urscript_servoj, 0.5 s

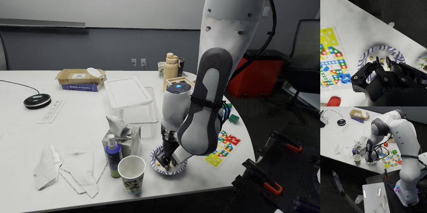R joints 22 49 -1 -130 -1 179 29, 437 167 20, -1 -1 -100, 14 99 -1, 31. Camera 167 515 590, 58 -59 -56, -70 -72 4
servoj([0.3768, 0.8582, -0.0141, -2.2673, -0.0168, 3.1232, 0.5072])
rq_move(165)

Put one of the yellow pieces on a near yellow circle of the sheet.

servoj([0.3768, 0.8634, -0.0141, -2.2626, -0.0161, 3.1239, 0.5072])
rq_move(255)
